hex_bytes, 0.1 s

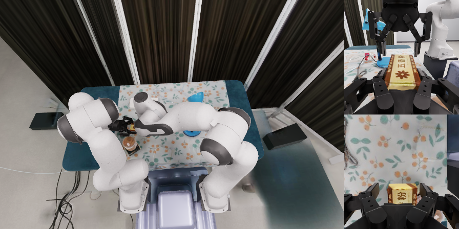R -154 1041 516, -1 100 1, -8 1 -100, 76. L -238 1055 516, 98 19 -6, -6 1 -100, 52. Camera 1229, 0 86 50, 100 0 0

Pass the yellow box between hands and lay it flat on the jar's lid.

85D7FB80D8008008001C27F68327C9800800800A45
